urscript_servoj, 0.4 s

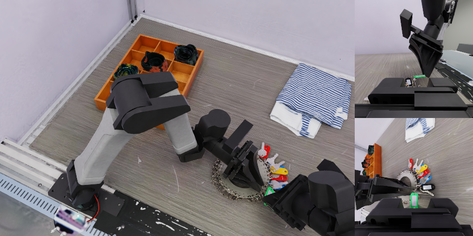R joints 41 46 23 -25 2 57, 157 -130 64, 53 41 -74, -12 -83 -55, 18. L joints -44 124 47 68 62 5, 205 -101 33, -28 -96 -7, -96 28 5, 16. Camera -126 -3 719, 53 22 -82, 40 -92 1
servoj([0.7077, 0.8033, 0.4081, -0.4305, 0.0320, 0.9888]) # right
rq_move(193) # right
servoj([-0.7727, 2.1727, 0.8191, 1.1953, 1.0760, 0.0932]) # left
rq_move(199) # left

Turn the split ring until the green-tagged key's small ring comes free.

rq_move(255) # right
servoj([-0.7878, 2.1757, 0.8420, 1.1974, 1.0601, 0.0898]) # left
